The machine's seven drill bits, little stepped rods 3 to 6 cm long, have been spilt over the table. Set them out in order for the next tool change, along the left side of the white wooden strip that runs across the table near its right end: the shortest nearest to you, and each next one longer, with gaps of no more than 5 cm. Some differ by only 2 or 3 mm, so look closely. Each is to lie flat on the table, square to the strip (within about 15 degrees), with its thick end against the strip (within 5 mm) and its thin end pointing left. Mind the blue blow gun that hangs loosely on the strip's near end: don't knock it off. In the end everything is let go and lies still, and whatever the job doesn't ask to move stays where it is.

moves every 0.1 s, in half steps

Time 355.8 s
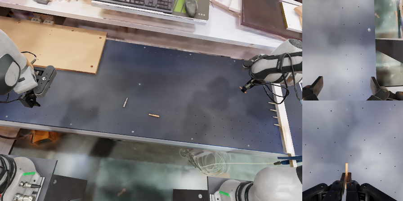C563 R658697369500600499580501561007e634554284 L403679337501600501482501402090e399536247

R671512509500416500493
R665526513502416500493
R657536514502418500493
R633546517502426500493
R616552520500432500493
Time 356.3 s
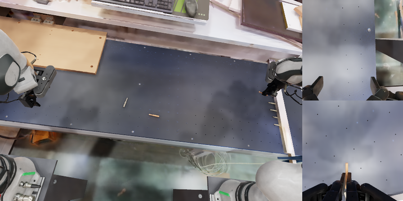C563 R688700366500600499540501592007e648559282 L403679337501600501482501402089e399536247

R588550522500446500493
R570546525500458500493
R552540523502474500493
R543534521502484500493
R537528518502492498493
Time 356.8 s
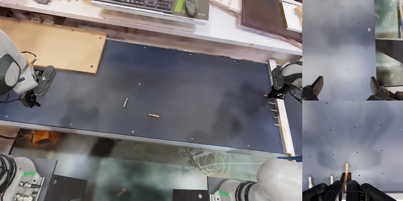C563 R699705366499600499519501598007e656566283 L403679337501600501482501402089e399536247

R537522516
R533518514
R531516512
R525516512
R521514513
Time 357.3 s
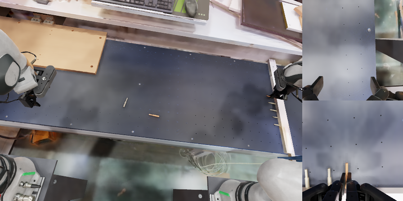C563 R703706366499600500519500598007e658568283 L403679337501600501482501402089e399536247

R517514513
R513514511
R511514511
R511514511
R511514511
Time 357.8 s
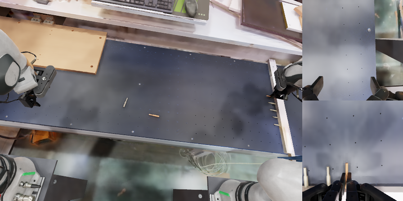C563 R704707366500600500518500598007e658569283 L403679337501600501482501402089e399536247

R509512509
R507510508
R502506506
R502500504
hold
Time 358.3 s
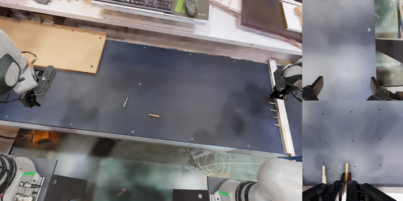C563 R706709368500600500518500598007e659570284 L403679337501600501482501402089e399536247

R498496500
R498498500
R498498498
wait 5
R498496498500500500540
R498494498500500500540
R500482498500500500540
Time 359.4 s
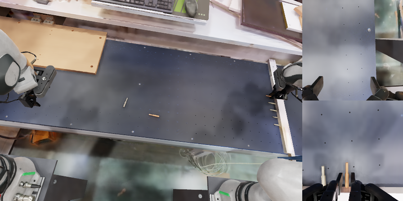C563 R705708368500600500518500598024e659570284 L403679337501600501482501402089e399536247

R500468498500500500540
R492450495498500500540
R481438491498500502540
R449446485498500502540
R416460477500500504530
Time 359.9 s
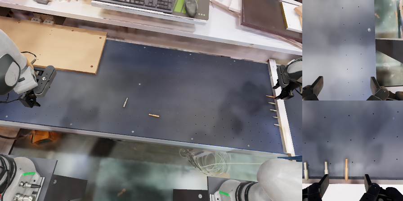C563 R704701368502600500518500598074e656566283 L403679337501600501482501402089e399536247

R367478465500500504520
R335488457500500504510
R314492452
R306490447
R306488443
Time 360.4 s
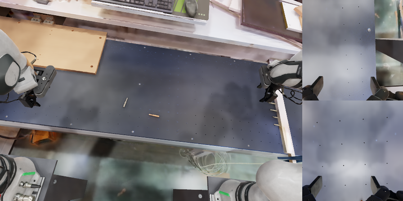C563 R675701364500600498517502599089e645557281 L403679337501600501482501402089e399536247

R308484441
R312484440
R314484442
R316484444
R318484446
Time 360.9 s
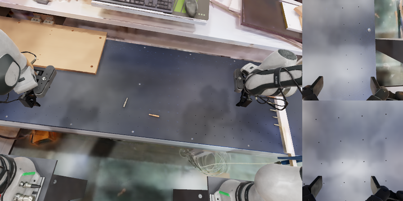C563 R638701355500600497517503599089e631548278 L403679337501600501482501402089e399536247

R320486448
R322486450506502500500
R322486452506502500500
R325488453
R325488455
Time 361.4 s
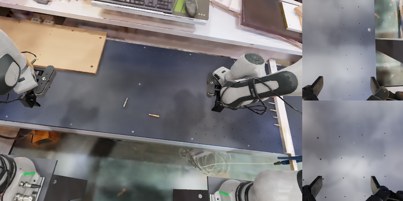C563 R602700347500600497517503598089e618545275 L403679337501600501482501402089e399536247

R325488457
R325490459
R325490461
R325494461
R323498466
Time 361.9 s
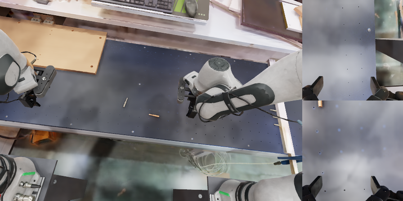C563 R568699338501600499517501598089e606544275 L403679337501600501482501402089e399536247

R326510471
R328522475
R346538480
R367548485
R397550495
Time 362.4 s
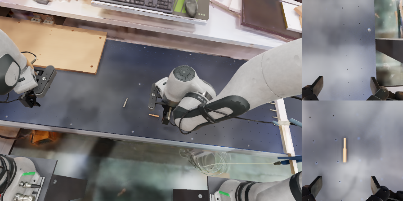C563 R538702330500600501517499599089e595548279 L403679337501600501482501402089e399536247

R422548501
R450540507
R471534510
R485524511
R491518511
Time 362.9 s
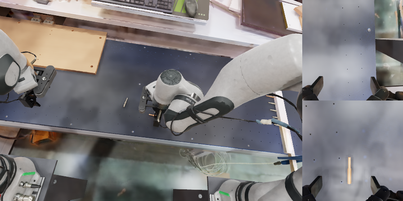C563 R530708330500600500518500598089e590553284 L403679337501600501482501402089e399536247

R493512509
R493508509
R492506507
R492504507
R492504505
R492504505
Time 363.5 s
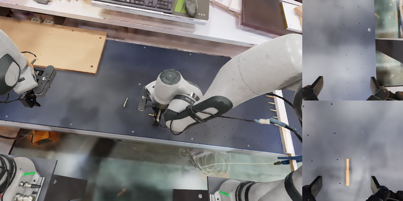C563 R530708330500600500518500598089e590554285 L403679337501600501482501402089e399536247

R494504502
R498504502
hold
hold
hold
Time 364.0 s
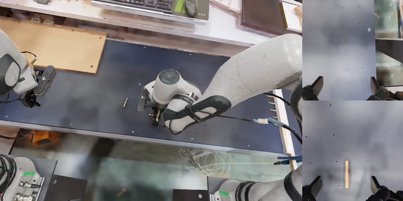C563 R529709331500600500518500598089e590555286 L403679337501600501482501402089e399536247

hold
hold
R500498498500498500460
R500498498500498500460
R500498498500500500460
R500498498500500500460
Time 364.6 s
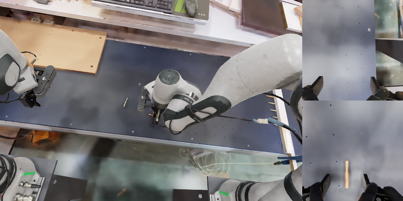C563 R529709331500600500518500598059e590555286 L403679337501600501482501402089e399536247

R500498498500500500460
R502498498500500500460
R502498498500500500460
R502498498500500500467
R502496498500500500478
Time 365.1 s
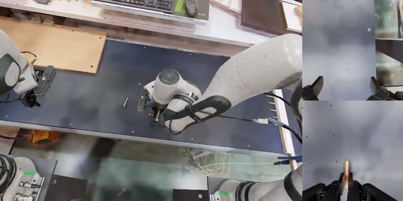C563 R529709331500600500517500598009e590555285 L403679337501600501482501402089e399536247

R502492496500500500488
R502492496500500500493
R502492496500500500493
R502480496500500500493
R502466496
R510446499
R518430501
